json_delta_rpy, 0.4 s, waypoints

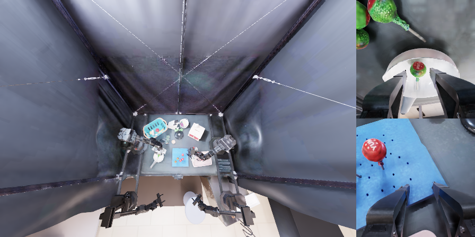R -81 -97 30, 34 73 -59, 91 -41 2, 32. L -105 225 36, -26 9 -96, -27 -96 -2, 33. Camera -252 44 1246, 44 -3 -90, 0 -100 3

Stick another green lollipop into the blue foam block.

{"right": {"position": {"x": 0.0, "y": -0.1, "z": 0.0}, "grip": 0.50}, "left": {"position": {"x": -1.6, "y": 1.8, "z": -13.0}, "rotation": {"roll": 0.0, "pitch": 0.7, "yaw": 0.6}, "grip": 0.52}}
